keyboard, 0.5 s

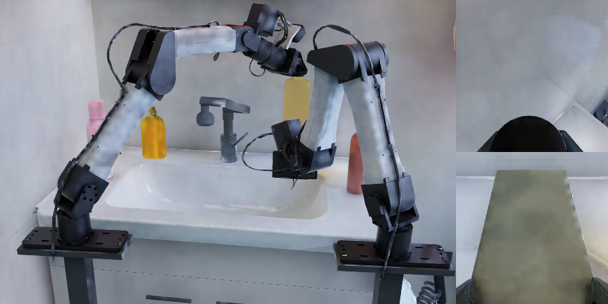R 177 493 1229, 15 39 91, 99 -2 -15, 65. L 187 257 1331, 70 42 58, 64 0 -77, 31. Camera 659, 0 35 94, 100 0 0

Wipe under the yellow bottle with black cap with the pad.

R> a35 f15 s68 k1 e5 x40 L> d27 f36 w4 x31
